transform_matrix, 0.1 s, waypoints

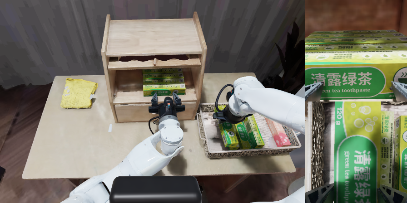R 427 -313 152, 17 0 -98, 7 -100 2, 40. L 550 -59 190, 98 3 -20, 3 -100 0, 70. Camera 1 3 910, 58 -1 -81, -1 -100 0
right matrix: 0.982 0.069 0.175 0.427 0.070 -0.998 -0.003 -0.313 0.174 0.016 -0.985 0.152; gripper: 0.040
left matrix: 0.204 0.032 0.978 0.550 0.010 -0.999 0.031 -0.059 0.979 0.004 -0.204 0.190; gripper: 0.070

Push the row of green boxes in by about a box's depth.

right matrix: 0.966 0.171 0.193 0.394 0.174 -0.985 0.005 -0.291 0.191 0.029 -0.981 0.234; gripper: 0.028
left matrix: 0.207 0.035 0.978 0.581 0.012 -0.999 0.034 -0.056 0.978 0.004 -0.207 0.189
